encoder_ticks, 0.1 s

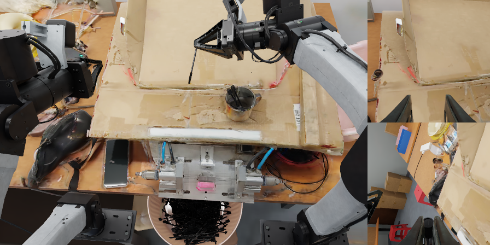R joints 19 97 86 -25 -57 35, 366 8 350, 14 94 -32, 36 -35 -87, 10. L joints -1 47 64 -46 12 -4, 267 232 379, 85 -22 -48, -15 -97 17, 30. Camera -81 -4 778, 48 7 -87, 7 -100 -4
2262,3150,3021,1767,1396,2445,10,2039,2586,2778,1525,2185,2000,30

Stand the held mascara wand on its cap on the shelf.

2290,3186,3036,1828,1405,2664,5,1963,2525,2698,1626,2148,1930,30
